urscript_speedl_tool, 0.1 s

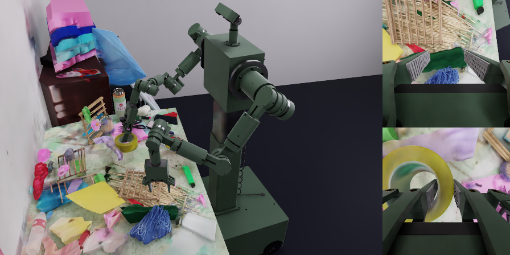R -382 1183 1622, -30 95 -11, -35 0 94, 31. L -141 1137 1159, 1 96 26, 100 0 -5, 74. Base. Head 0 52. Camera 1288, 0 56 83, 100 0 0

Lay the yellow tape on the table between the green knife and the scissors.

speedl(in_tool([0.000, 0.000, 0.000, 0.00, 0.00, 0.00]), a=5) # right
rq_move(255) # right
speedl(in_tool([0.000, 0.000, 0.000, 0.00, 0.00, 0.00]), a=5) # left
rq_move(28) # left
set_base([-0.049, 0.000, 0.00])
set_head([0.00, 0.00])
